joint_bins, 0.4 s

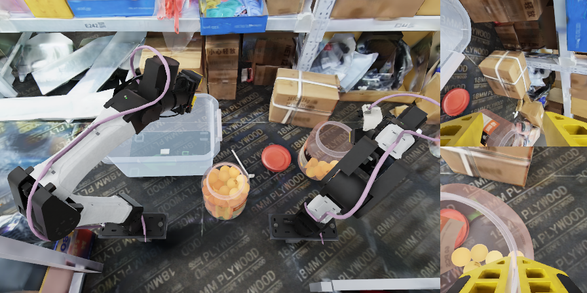R joints -48 80 52 -36 -28 -45, 269 -453 287, 62 2 -79, 6 -100 2, 3. L joints -34 69 67 -31 -3 -88, 314 67 458, 73 -42 -53, 42 -33 84, 47. Camera -197 -12 1011, 50 1 -86, 1 -100 0

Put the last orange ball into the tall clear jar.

123 156 118 155 134 119 0 128 128 128 128 128 128 128
